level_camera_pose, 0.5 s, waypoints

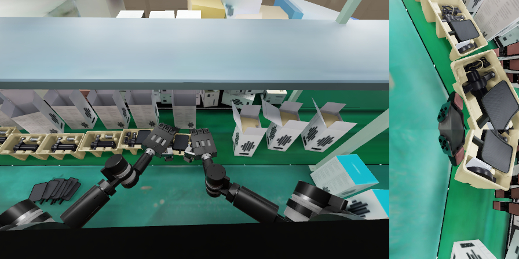R 2 823 476, -81 46 37, 56 40 73, 101, tips -43 83 164, 46 198 217, 27 222 191, 19 238 158. L -145 823 494, 77 62 16, 38 -24 -90, 101, tips -43 -89 160, 47 -207 203, 23 -229 178, 13 -243 145. Base. Camera 938, 1 79 61, 100 -1 0
R500706369419546537556540573101t500500500i500500500m500500500r500500500 L464706374577562516538476410101t500500500i500500500m500500500r500500500 B500500500

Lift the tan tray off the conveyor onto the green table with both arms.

R503705364419546535555540574100t501500500 L466705368576562516539476411100
